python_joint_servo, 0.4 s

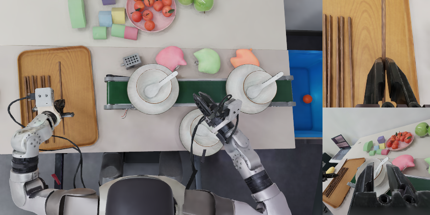R joints 27 -83 -14 -33 103 -2 14, 278 -161 234, 79 58 -20, 44 -76 -49, 17. L joints -7 58 13 -10 -84 64 23, 281 269 82, 59 -6 -81, 6 -99 12, 5. Camera 162 1 934, 12 -8 -99, 0 -100 8
right.servo_j([0.468, -1.448, -0.246, -0.578, 1.790, -0.027, 0.238])
right.gripper.move(0.017)
left.servo_j([-0.117, 1.016, 0.225, -0.175, -1.466, 1.113, 0.395])
left.gripper.move(0.005)

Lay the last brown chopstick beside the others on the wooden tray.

right.servo_j([0.516, -1.378, -0.367, -0.528, 1.793, 0.087, 0.284])
right.gripper.move(0.018)
left.servo_j([-0.082, 1.059, 0.194, -0.096, -1.380, 1.117, 0.356])
left.gripper.move(0.000)
